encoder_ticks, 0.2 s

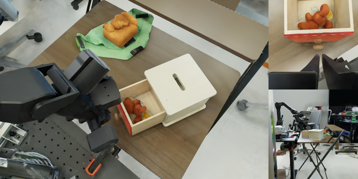R joints -9 89 52 -30 6 17, 333 -70 109, 37 -17 -91, -46 -89 -2, 5. Camera 243 -241 610, 34 29 -90, 65 -76 0
1947,3064,2637,1710,2118,2245,5

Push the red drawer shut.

1951,3046,2608,1736,2124,2222,10
